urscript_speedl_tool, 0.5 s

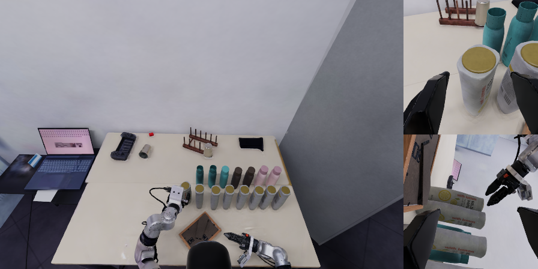R 125 891 256, -94 0 33, -9 -96 -27, 75. L -74 813 417, 23 40 89, 96 3 -26, 59. Camera 1009, 1 72 69, 100 -2 0

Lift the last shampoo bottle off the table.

speedl(in_tool([0.000, 0.000, 0.000, 0.00, 0.00, 0.00]), a=5) # right
rq_move(20) # right
speedl(in_tool([-0.011, 0.001, 0.007, -0.04, -0.07, 0.01]), a=5) # left
rq_move(72) # left
